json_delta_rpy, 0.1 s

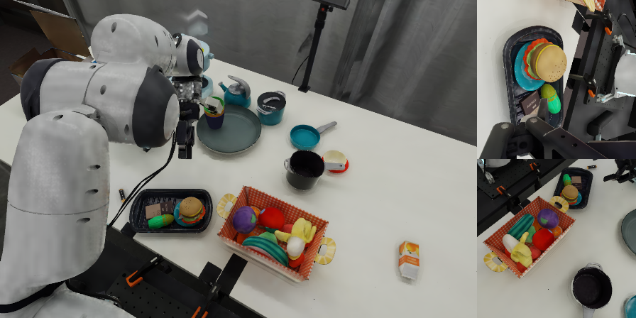R 462 125 178, -72 -36 -60, -54 -27 80, 88. Camera 72 -255 871, 53 28 -80, 47 -89 0

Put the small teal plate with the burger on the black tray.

{"done": true}
